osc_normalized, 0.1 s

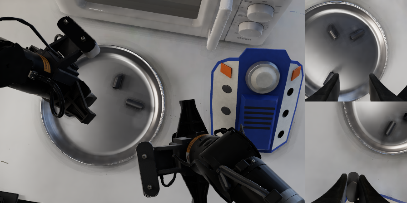R 177 -64 147, 15 21 -97, 94 29 20, 13. L 239 119 169, 9 -36 -93, -61 -75 24, 33. Camera 83 -32 893, 22 4 -98, 18 -98 0

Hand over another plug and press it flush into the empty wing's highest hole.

[0.013, -0.070, -0.035, -0.042, -0.071, -0.049, 0.84, 0.034, -0.015, -0.063, 0.054, 0.036, 0.093, 0.32]
